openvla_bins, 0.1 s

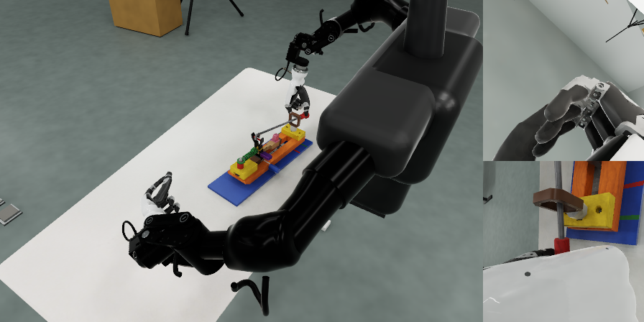R 221 -156 1356, 29 95 -9, -61 25 75, 16, tips -36 126 219, -31 160 204, -40 120 158, -60 125 150, -80 130 142. L -182 35 934, 12 -86 50, -59 34 73, 27, tips 36 124 222, 32 167 207, 41 123 159, 61 128 151, 82 134 144. Camera 841, 0 -76 -65

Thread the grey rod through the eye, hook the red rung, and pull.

129 127 128 131 131 125 0 128 128 128 128 128 128 128 128 128 128 128 128 128 128 128 128 128 128 128 128 128 90 128 128 128 128 128 128 128 128 128 128 128 128 128 128 128
